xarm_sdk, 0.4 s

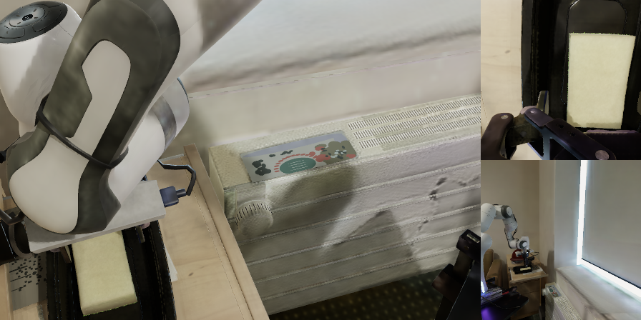R 584 111 17, -1 -2 -100, 62 79 -3, 89. Camera 190 390 647, 38 -58 -72, -83 -55 0
arm.set_servo_cartesian([583.8, 111.4, 17.4, -178.4, 0.2, 141.8])
arm.set_gripper_position(850)

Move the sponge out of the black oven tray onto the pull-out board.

arm.set_servo_cartesian([587.4, 116.5, -10.2, -179.7, 0.0, 140.9])
